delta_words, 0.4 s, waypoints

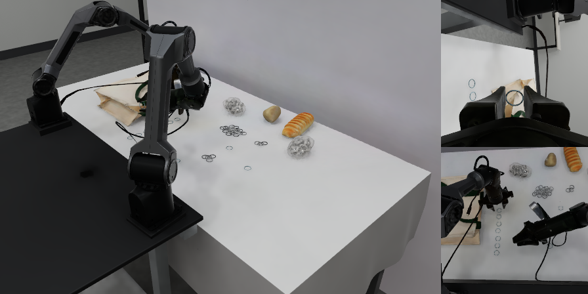R -239 562 1170, -78 38 50, -21 -91 36, 21. L -164 679 1380, -4 100 2, -86 -4 50, 39. Camera 727, 0 52 85, 100 0 0

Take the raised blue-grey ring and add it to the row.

R right 0 tipaway 0 close 4 L left 46 up 60 near 60 tipnear 27 ccw 27 tipright 2 open 7
